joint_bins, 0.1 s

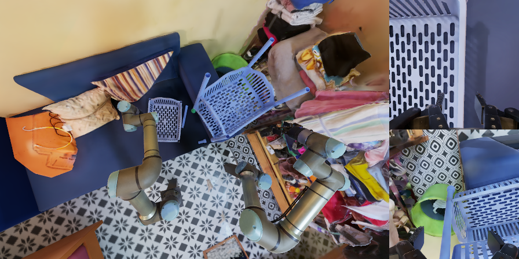R joints 45 -126 110 -96 -70 -40, 380 -412 578, 50 -1 -87, 0 100 -1, 88. L joints 90 -47 79 -120 -101 16, 711 426 152, -5 -18 -98, 27 94 -19, 45. Camera 381 210 1334, 11 -15 -98, -24 -96 12

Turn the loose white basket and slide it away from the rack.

128 128 128 128 128 128 255 128 128 129 127 128 128 134
